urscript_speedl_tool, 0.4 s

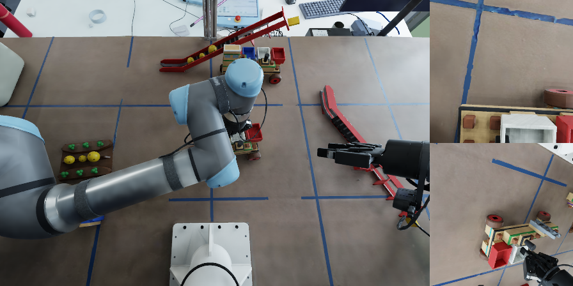R 291 441 132, -64 69 33, -77 -55 -34, 72. L 62 603 238, 0 100 0, 99 0 13, 5. Camera 699, 1 95 32, 100 -1 0

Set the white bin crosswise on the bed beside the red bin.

speedl(in_tool([0.000, 0.000, 0.000, 0.00, 0.00, 0.00]), a=5) # right
rq_move(47) # right
speedl(in_tool([-0.001, 0.001, 0.006, 0.00, 0.00, 0.00]), a=5) # left
rq_move(254) # left
